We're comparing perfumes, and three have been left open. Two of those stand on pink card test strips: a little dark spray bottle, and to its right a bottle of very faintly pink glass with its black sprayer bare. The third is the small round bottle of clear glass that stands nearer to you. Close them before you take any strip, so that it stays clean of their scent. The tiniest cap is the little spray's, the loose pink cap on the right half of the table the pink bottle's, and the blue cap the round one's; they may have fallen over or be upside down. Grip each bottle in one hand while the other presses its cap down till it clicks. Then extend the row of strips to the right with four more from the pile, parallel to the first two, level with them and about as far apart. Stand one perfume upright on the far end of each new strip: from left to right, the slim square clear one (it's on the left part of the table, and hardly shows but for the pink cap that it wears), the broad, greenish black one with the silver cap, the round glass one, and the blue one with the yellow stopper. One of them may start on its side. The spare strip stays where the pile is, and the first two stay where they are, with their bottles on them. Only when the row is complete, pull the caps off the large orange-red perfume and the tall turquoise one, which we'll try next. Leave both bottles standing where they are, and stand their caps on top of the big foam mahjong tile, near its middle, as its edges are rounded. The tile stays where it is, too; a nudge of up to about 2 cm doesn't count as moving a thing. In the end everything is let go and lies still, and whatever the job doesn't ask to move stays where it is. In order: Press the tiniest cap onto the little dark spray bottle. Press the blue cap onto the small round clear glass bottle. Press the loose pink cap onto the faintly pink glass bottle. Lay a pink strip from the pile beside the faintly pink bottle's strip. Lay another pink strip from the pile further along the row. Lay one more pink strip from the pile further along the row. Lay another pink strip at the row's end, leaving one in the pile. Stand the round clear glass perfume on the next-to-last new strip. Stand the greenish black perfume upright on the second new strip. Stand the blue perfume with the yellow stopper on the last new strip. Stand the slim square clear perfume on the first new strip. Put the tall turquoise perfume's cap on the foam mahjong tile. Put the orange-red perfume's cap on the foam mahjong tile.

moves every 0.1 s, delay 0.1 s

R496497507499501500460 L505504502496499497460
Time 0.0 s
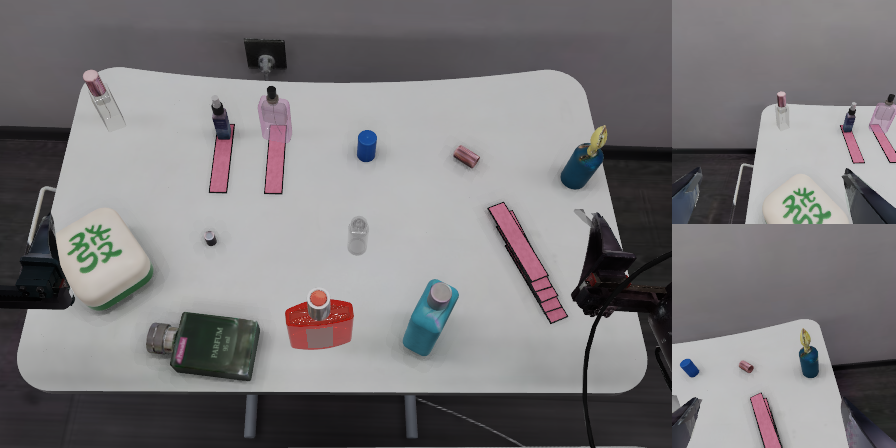C562 R571624313496527596598518499088 L426621314499523597600504500088

R492493513499501500460 L510508503493499494460
R487485522501503500467 L517509506490496492463
R483480527503504500486 L522508508489494490482
R480482529503505500495 L525509510490492491493
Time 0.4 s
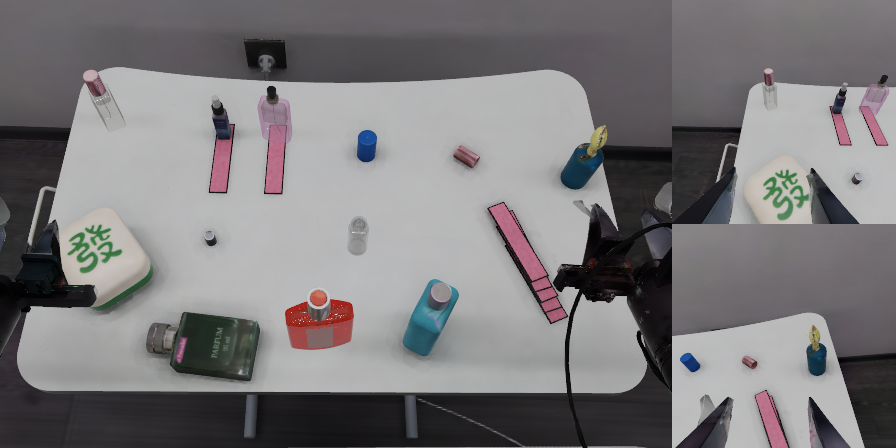C562 R567625317496532594599516499047 L430626314501535594600500499045

R479484529504505500500 L525510510491491493500
R477488528504505500500 L526511510493491495500
R475491527504505500500 L526511510494491496500
R475495525504505500500 L526513510496492497500
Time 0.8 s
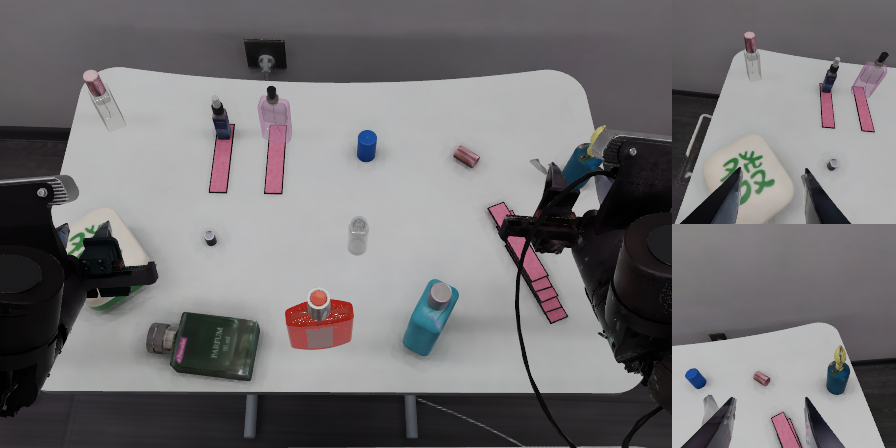C562 R556622328500533594599512496043 L442633318497551586600495507038

R474497524504504500500 L525515509497492498500
R474499524503504500500 L524517508499493499500
R474500524503504500500 L523518508500494500500
R475503523503504499500 L522520507502494501500
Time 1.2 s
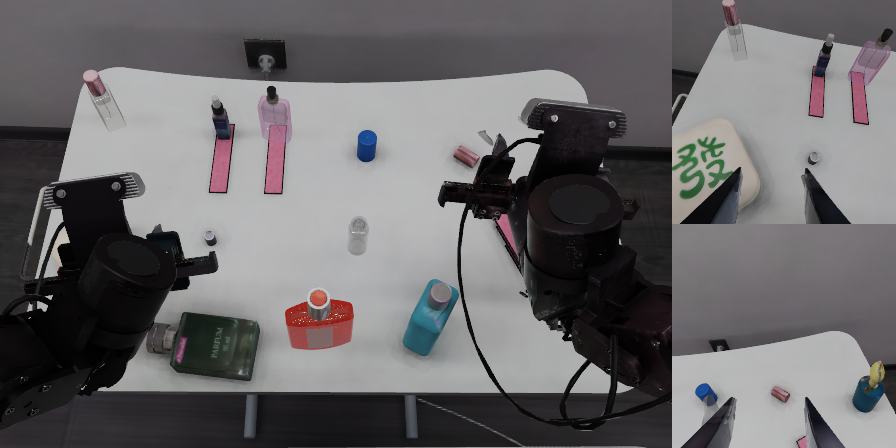C562 R545624336504532595599509493043 L452641320491557582599496514038

R475504524503504499500 L521522507502495501500
R476505524503504499500 L518523506503495501500
R476506523502504499500 L517524506503496502500
R476508522502504499500 L514526505504496502500
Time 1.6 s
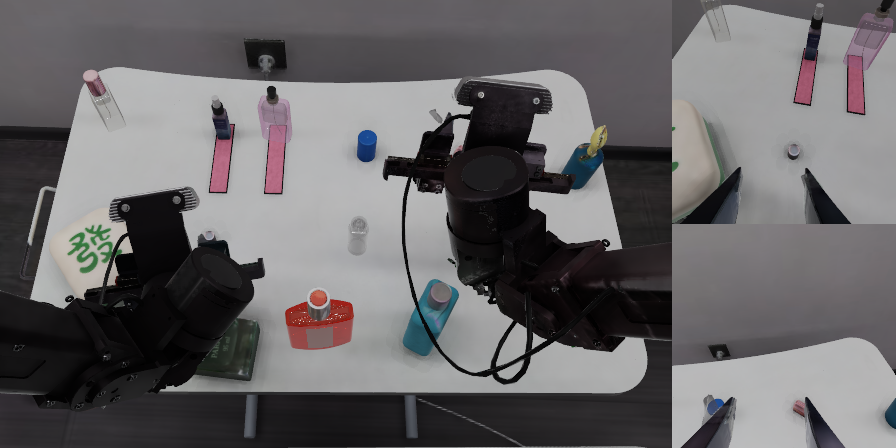C562 R536627344507530595599507491043 L460650322487557581599499517038

R475508522502503499500 L511526504504497502500
R475509522502503499500 L504520508504497501500
R475509521502503498500 L499513513503498500500
R475510520502504498500 L497504511503498500500
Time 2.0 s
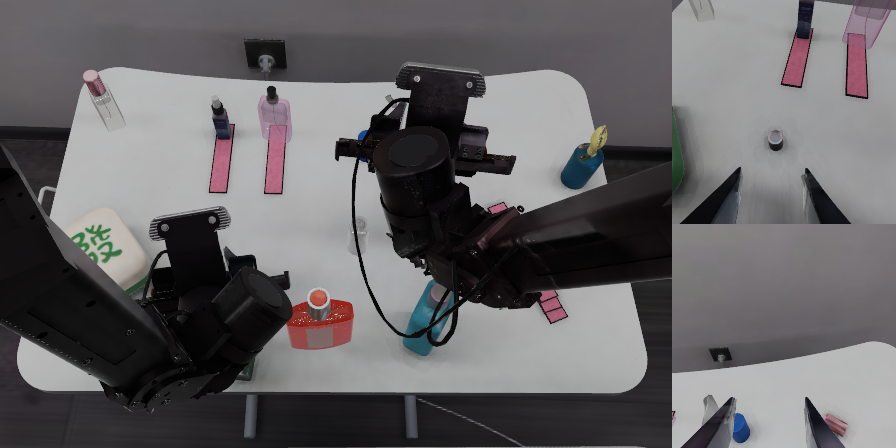C562 R525631352509529595599504489043 L465662323484555582598501519038

R477509519502504498500 L499500505
R486506513502503498500
R490505510501502498500 L498499500
R490504510502503498500 L498499499
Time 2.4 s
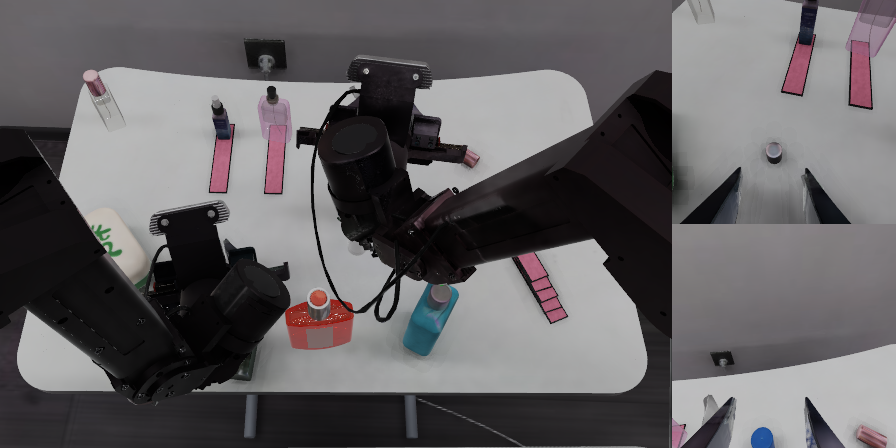C562 R515635359512527595599503487043 L464663326483554583598499521038

R489503509502502499500 L498499499
R492503507 L498499499
R496500505 L498499500
R497499505501502499500
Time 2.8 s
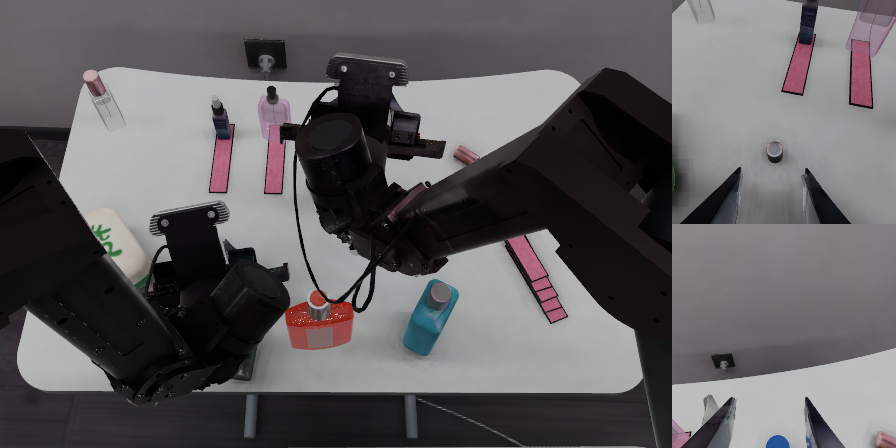C562 R511638363513526596599502486043 L464663326483554583598500521038

R496500505
R496501504
R496502504
R496502504500502498500
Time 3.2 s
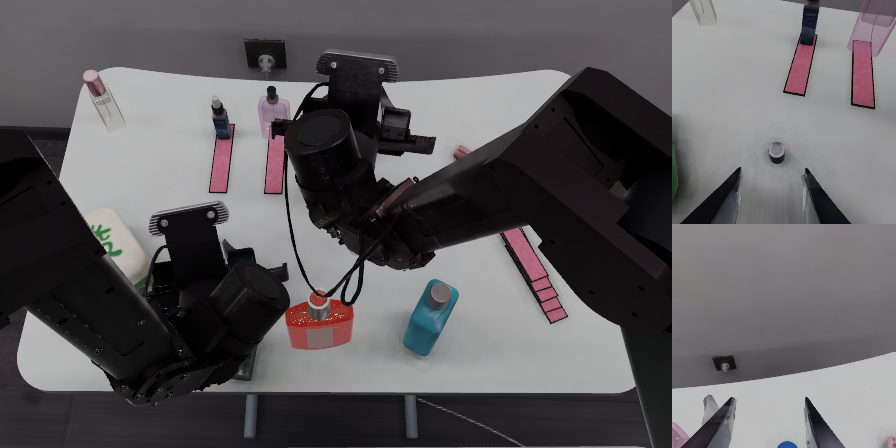C562 R509638364514525596599501485043 L464663326482553583598500521038

R497501504
hold
R502500501
R503500500
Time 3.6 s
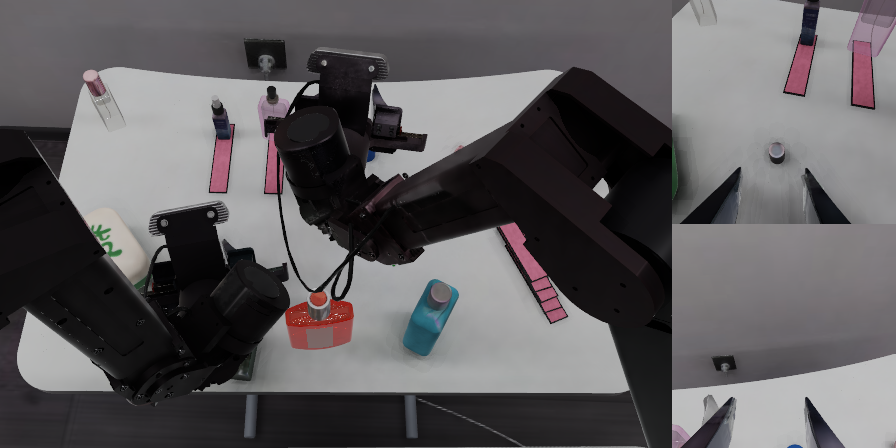C562 R507639365515525596599500485043 L464663326482553583598500521038

R502499500
R502499500
R502499500
R502499500
hold
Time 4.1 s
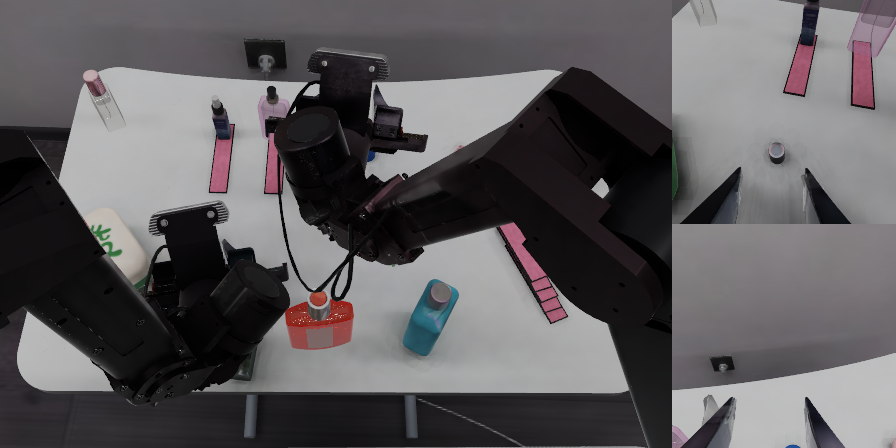C562 R507639365516525596599500484043 L464663326482553583598500521038

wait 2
L499504505
L499508510
L500510512
L502510511
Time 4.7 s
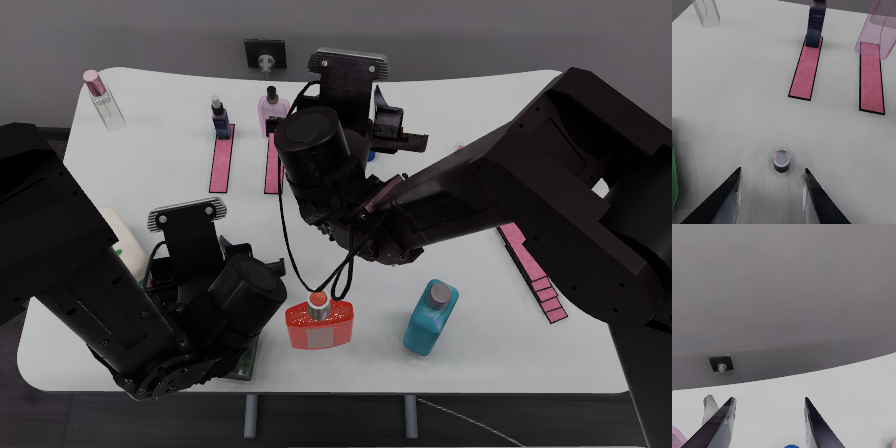C562 R508639365516525596599500484043 L462664328480553583597502522038

L503509509
L503507507
L503507506
L503507506
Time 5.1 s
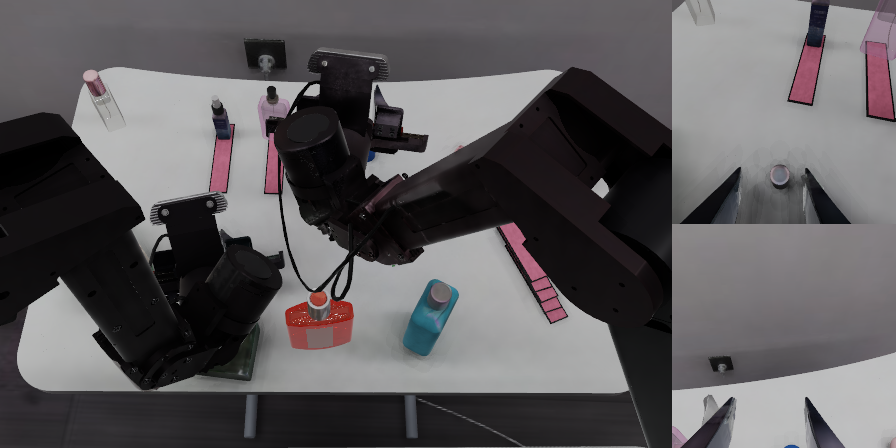C562 R508639365516525596599500484043 L462667332480553583597502522038

L503505503
L503505503
L503506504
L503505503
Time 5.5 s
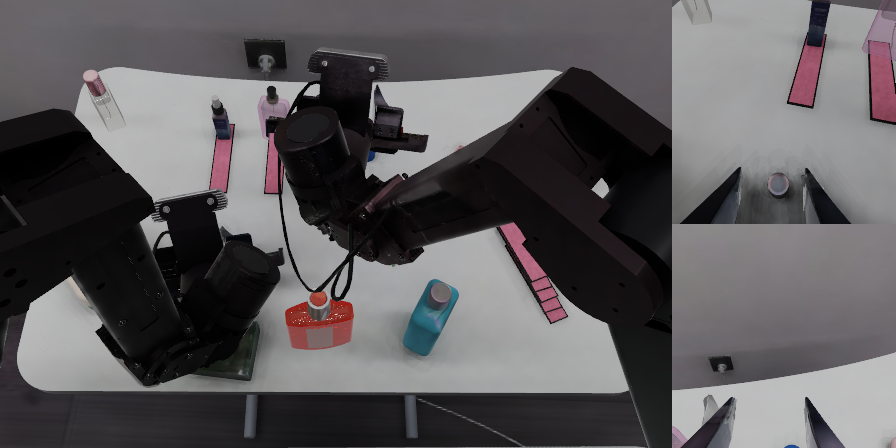C562 R508639365516525596599500484043 L462668333481553583598501522038

L504503501
L504502500500501498468
L503502500499501498468
L503502500499501499482
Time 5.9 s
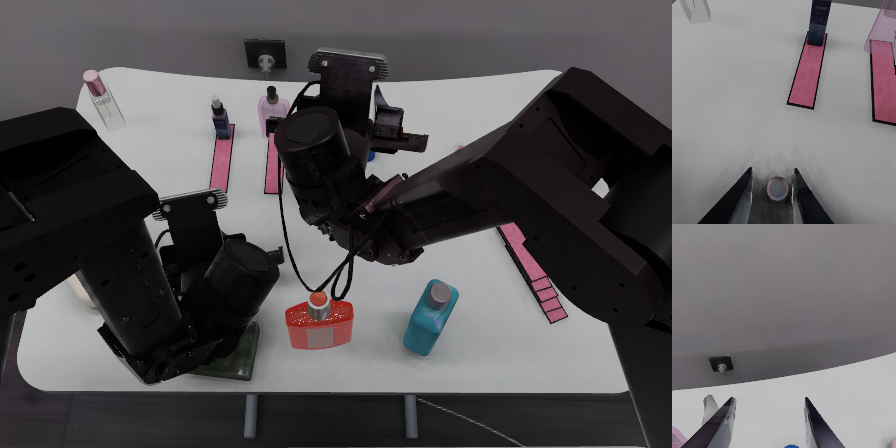C562 R508639365516525596599500484043 L462669334481553583598501522019

L503503499499501499494
L502502500500501499494
L502502500500501499494
L503501500
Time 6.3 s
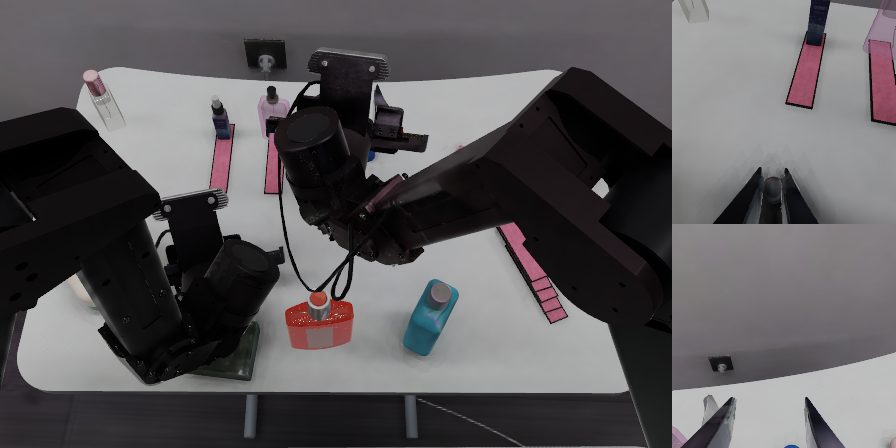C562 R508639365516525596599500484043 L462669334481553583598501522013

L502501500
L502502500
L502501500
L502501500
L502501500
L502501500
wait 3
L501492500
L501484500
L499482504495505501490
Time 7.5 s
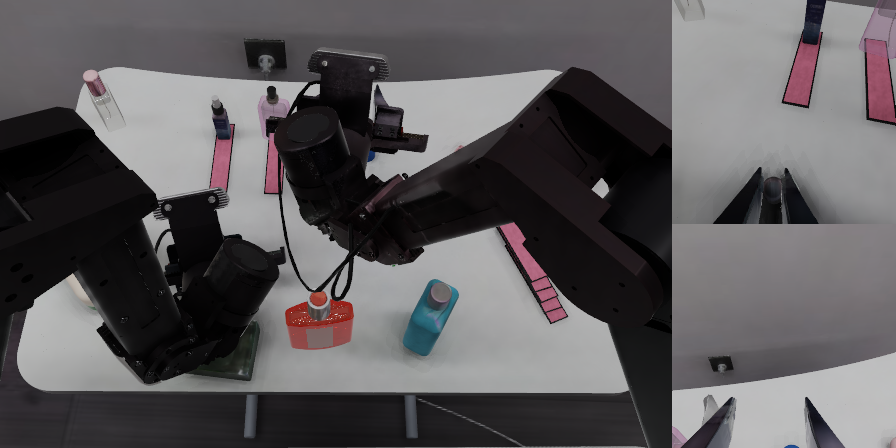C562 R508639365516525596599500484043 L463669334482553583598500521013

L495485507491508503490
L494490508488513504490
L495493507487516504490
L496492506489518503490
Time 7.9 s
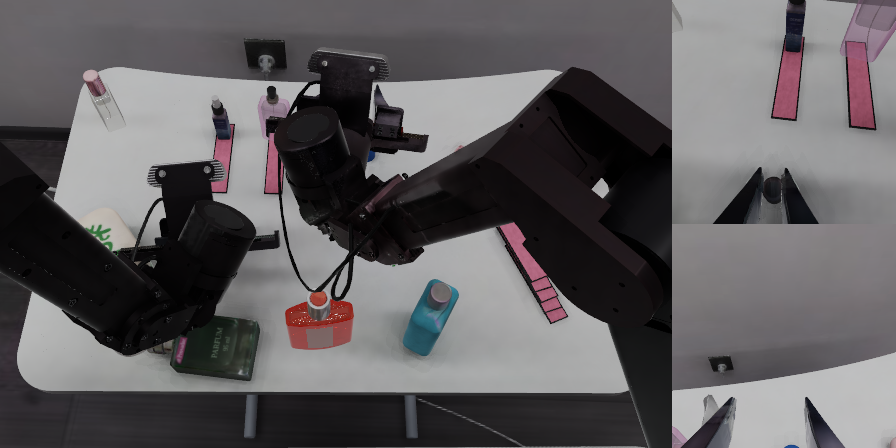C562 R508639365516525596599500484043 L463663337494564577600500508013

L496490504490519502490
L497488504491519502490
L497487504492520502490
L498485505493521502490
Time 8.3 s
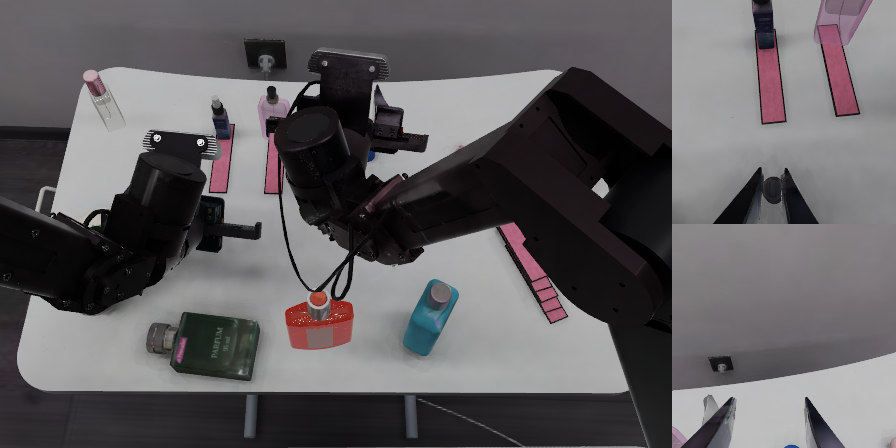C562 R508639365516525596599500484043 L463660338512574566599498484013

L499483506494521502490
L500480507495521503490
L499479506495522503490
L498476506496522503490
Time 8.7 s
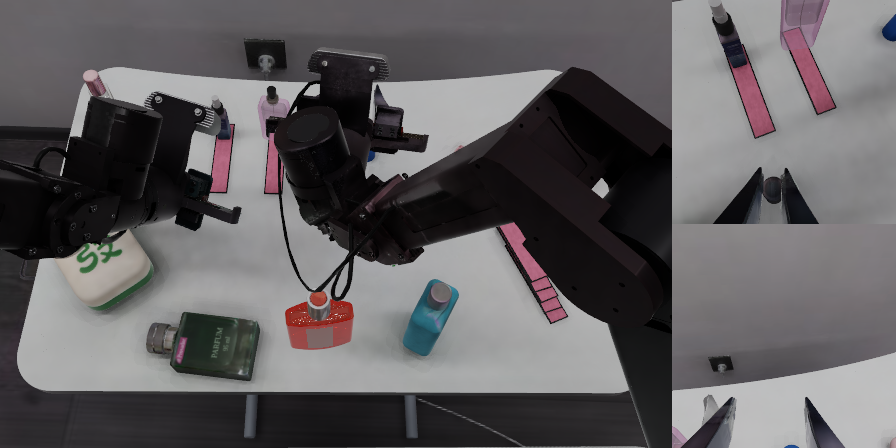C562 R508639365516525596599500484043 L463653342529579554591495459013

L498473505497523503490
R492500498 L498469505497523503490
R484500496498499500500 L497467504497523502490
R472502492496498500500 L496468503498523501490
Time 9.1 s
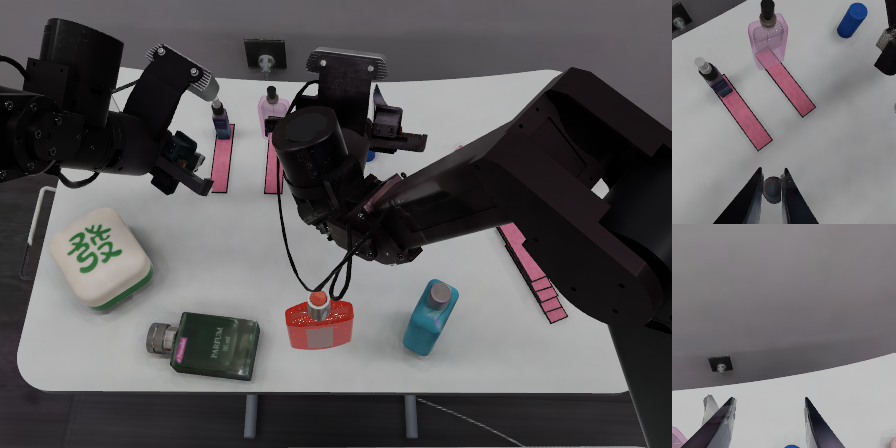C562 R506638365516525596599499484043 L463642345542581541576493435013

R467506490495497500500 L497471503498523501490
R466511487495497501500 L498476505498523500490
R467513487494498503500 L499479508498523498490
R469516487494499505500 L500484511499523497490
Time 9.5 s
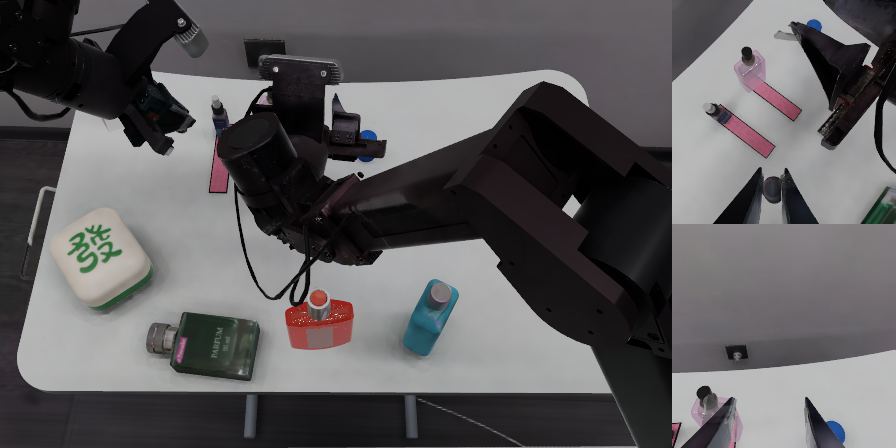C562 R494639361512530595599499488043 L463631350553580526555491417013

R470519487494499506500 L500488512500522496490
R471522489495500506500 L500494515501522494490
R470522492496500506500 L500498517501522492490
R469521498499501503500 L499506520502521490490
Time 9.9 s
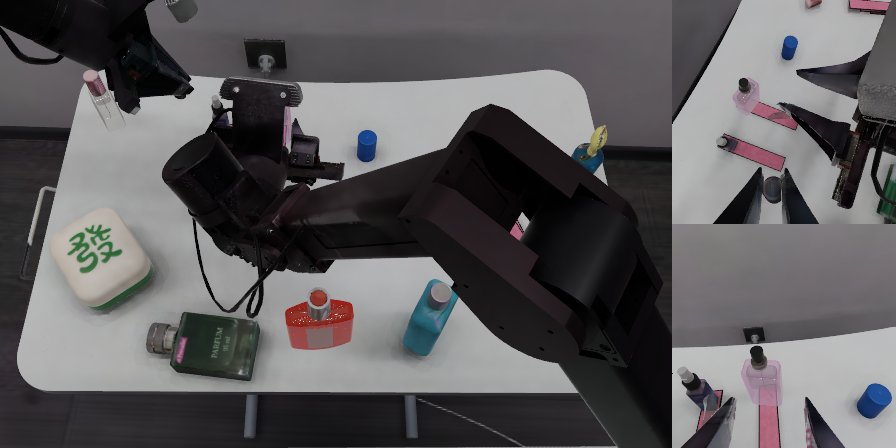C562 R482645357508536593599505489043 L463627357564576511530488405013

R469520503502502501500 L500510520503520489490
R471519507505503497500 L499517519504518488490
R474517509506503495500 L499519516504516488490
R484511507504502495500 L499513508503511492490
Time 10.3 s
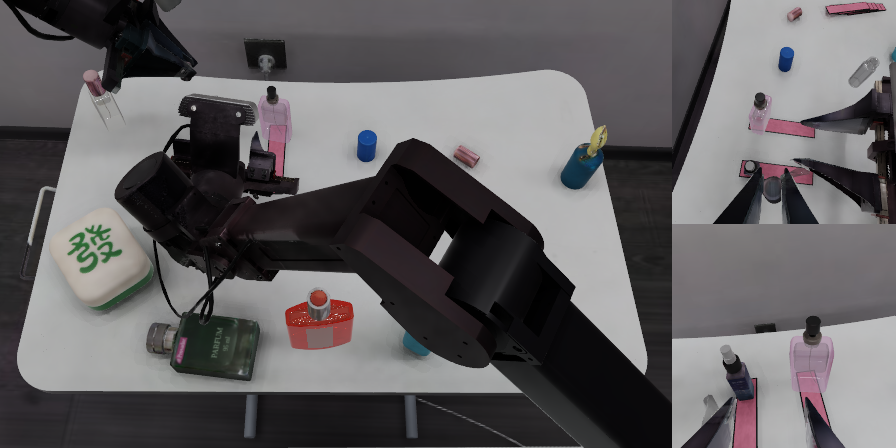C562 R472652358509534593599507488043 L462632366574567499509489401013

R489510506504502495500 L500510503503508493490
R489510506505503496500 L500508504503506494490
R489512505505503496500 L500511505502505494490
R491511503503502496500 L498510503501504495490
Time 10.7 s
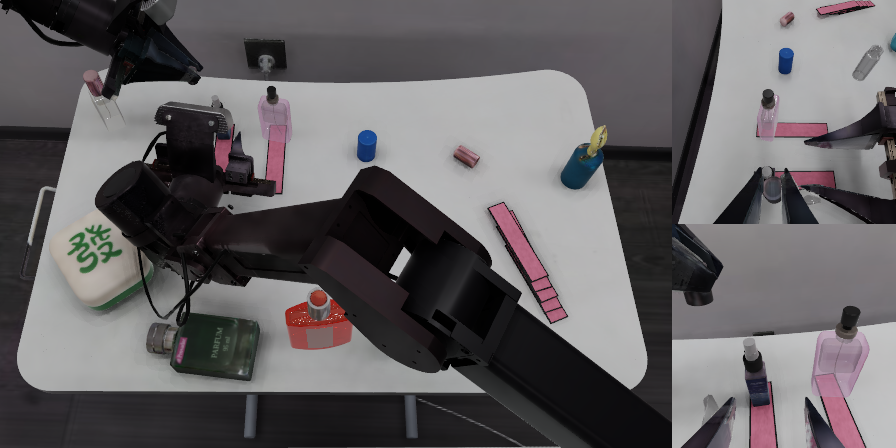C562 R465657361514527595599502485043 L462640370580559493496494400013

R494505502502501498500 L499503501501503496490
R497503503 L500501500501503497490
R498504504 L500502500500502497490
R499505506 L500504499500502497490
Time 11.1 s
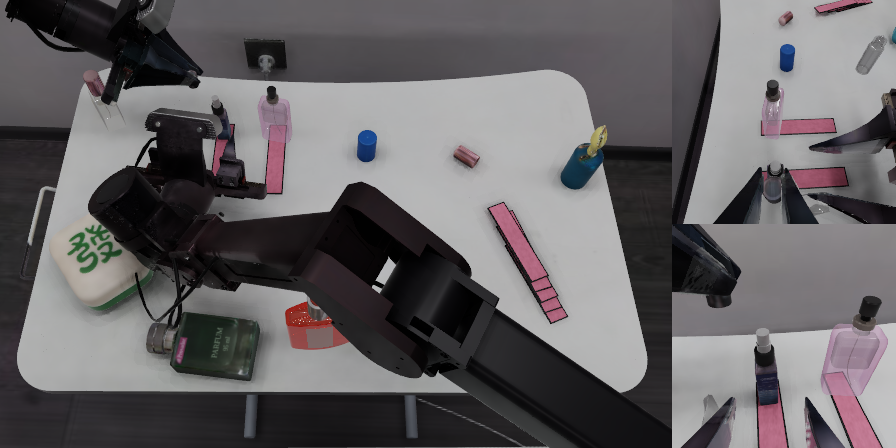C562 R463659362516525596599500484043 L461643372583556492492497400013

R500506507 L499504499500502497490
R499505507 L499503500500502497490
R497505505501500500500 L499502499
R497504503 L500500498
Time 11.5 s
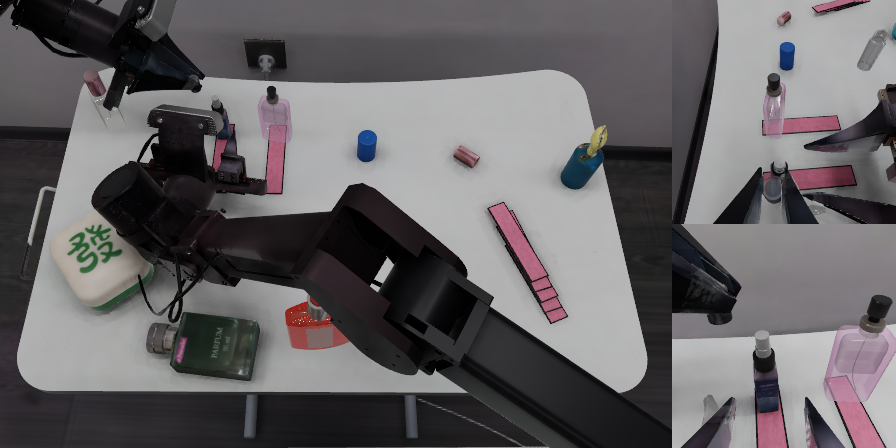C562 R463660365517524596599500483043 L461645373584553491490499401013

R498503501 L500497498
L501495498
L501496498
L500496498
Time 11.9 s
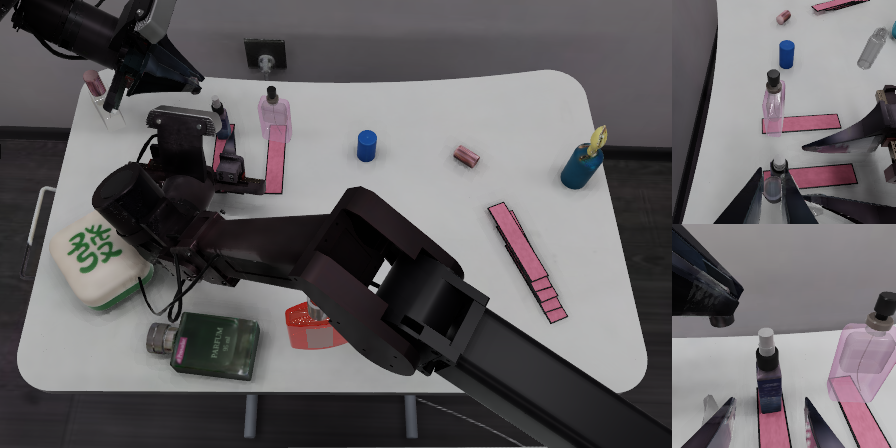C562 R463661365517524596599499483043 L461646373584553490489499401013

L501496497
L500497498
L500498499
L500497500
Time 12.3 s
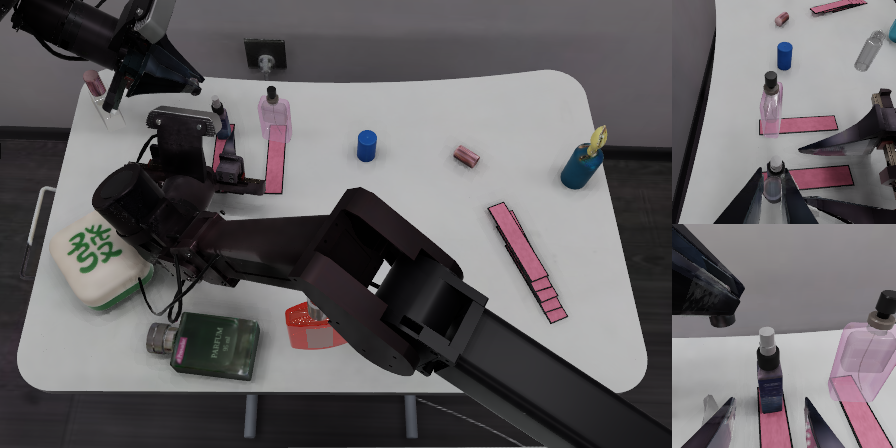C562 R463661365516524596599500483043 L461646372585552490489497401013

hold
hold
R500501502500496500500
R501502504500492500500
R500502507499488500500
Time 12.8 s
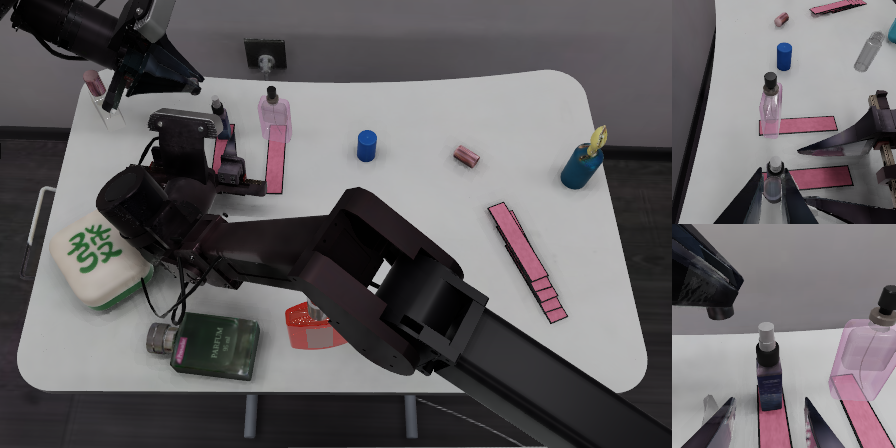C562 R463663365514524596599499486043 L461646372585552489489497401013

R498496511500487501500
R497495511501487502500
R497498510501488501500
R495497506501491501500
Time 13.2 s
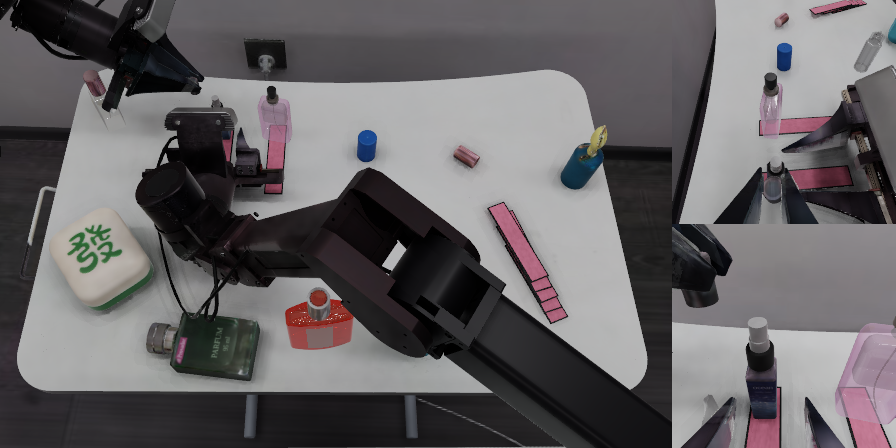C562 R464665368502526597600498498043 L461646372585552490489497401013

R495496505501492501500
R496496505501492501500
R497497505500494501500
R498496505501495502500
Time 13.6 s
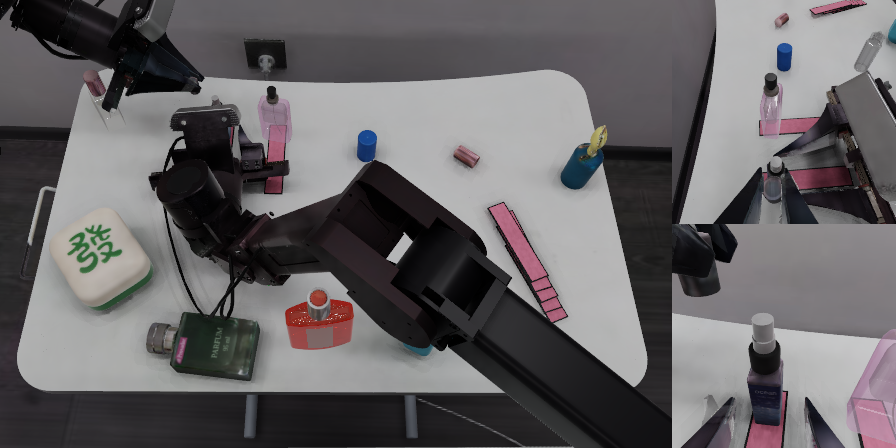C562 R464667370492526596600498509043 L461646372585552490489497401013

R497496505501494502500
R497495503501495501500
R497495501
R497495500
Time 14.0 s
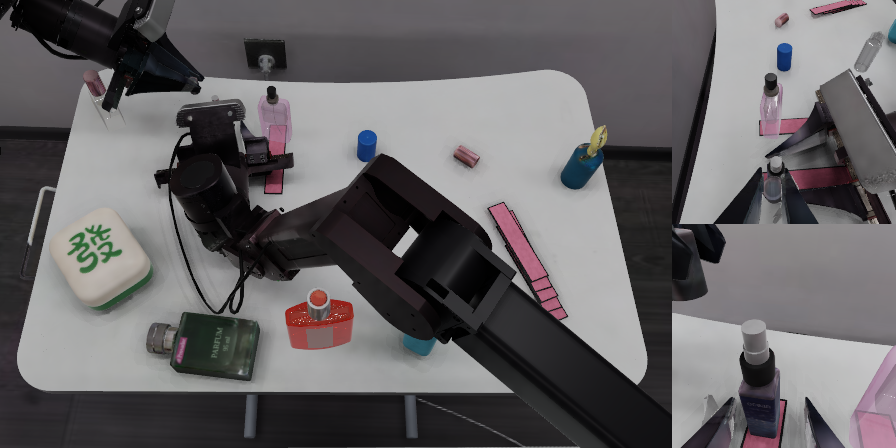C562 R464667372487525596599499514043 L461646372585552490489497401013

R497494499
R497494499
R497495499
R497495500
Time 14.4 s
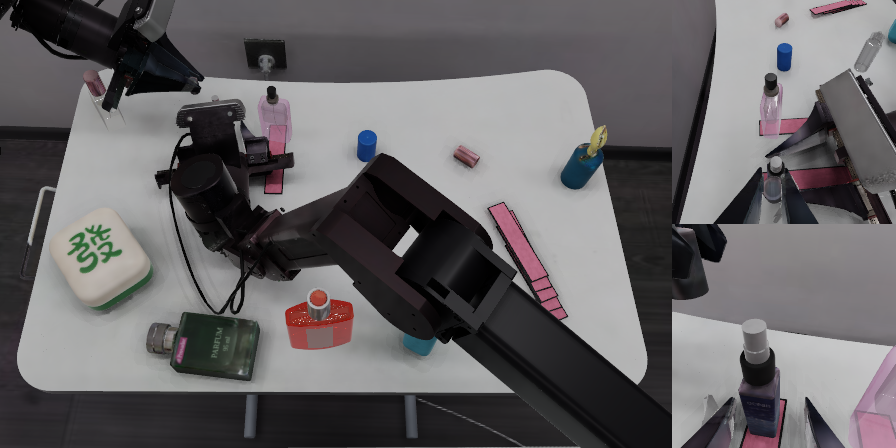C562 R464667372486525596599499514043 L461646372585552490489497401013

R498497500
R499498500
hold
hold
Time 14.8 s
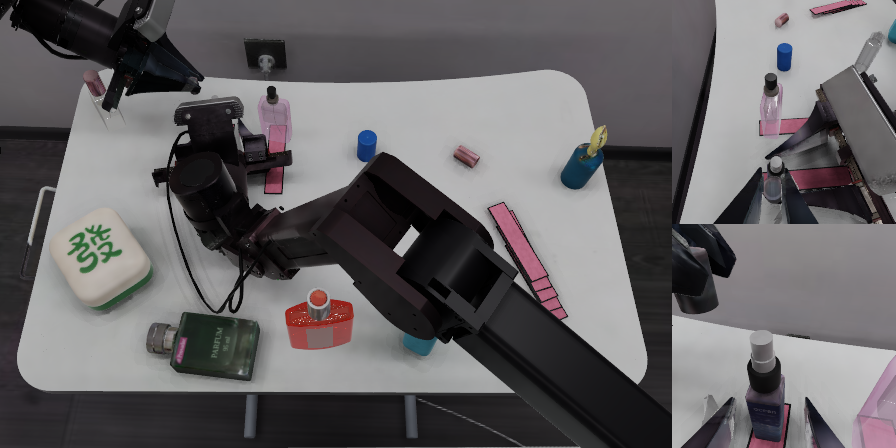C562 R463666372486525596599499515043 L461646372585552490489497401013

hold
hold
R500501500500500500465
R500501500500500500465
R500500500500500500478
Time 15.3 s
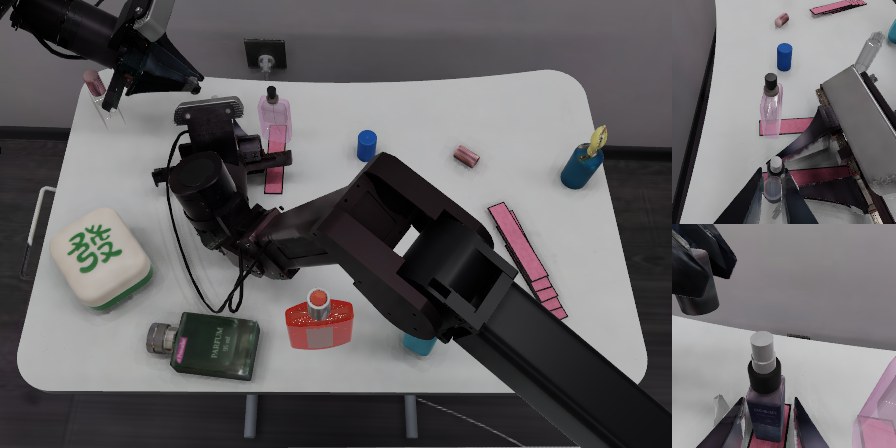C562 R463666372486525596599500515030 L461646372585552490489497401013

R500500500500500500490
R500500500500501500490
R500501500500501500490
hold
hold
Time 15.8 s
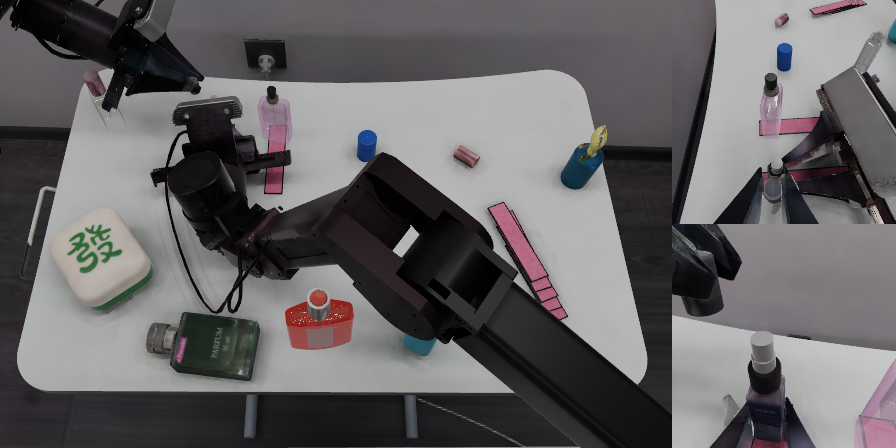C562 R463666372485525596599500515018 L461646372585552490489497401013

hold
hold
hold
hold
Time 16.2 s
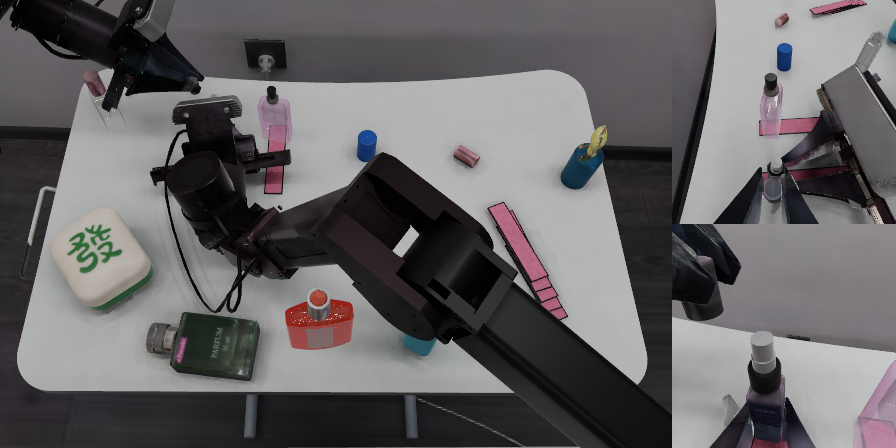C562 R463666372486525596599499514018 L461646372585552490489497401013

hold
L503499500
L505498499
L506498499
L507499499500500501490
L508499499
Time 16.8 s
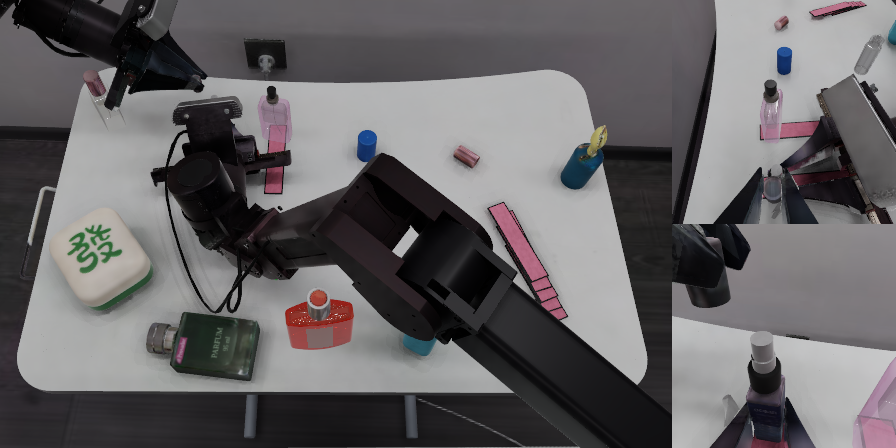C562 R463666372486525596599499514018 L462645372585552490489498401013

L506499499
L506499499
L506500499
L506500499500499501490
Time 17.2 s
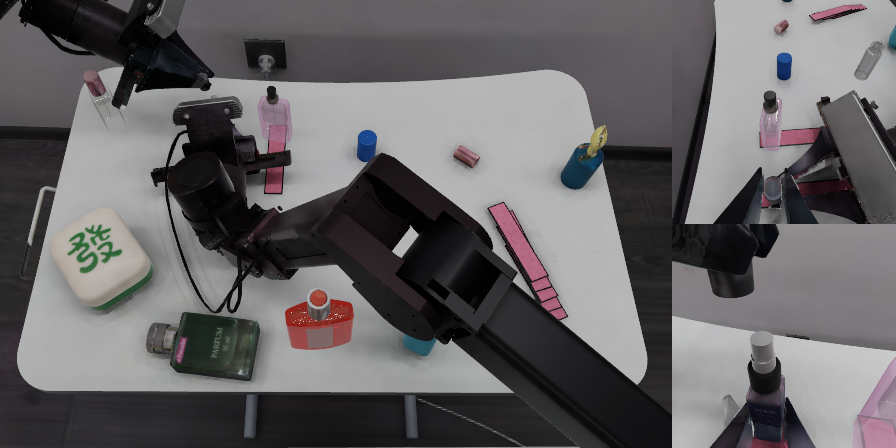C562 R463666372486525596599499514018 L464643372584553490489498401013

L504501499
hold
L500505501
L500508500
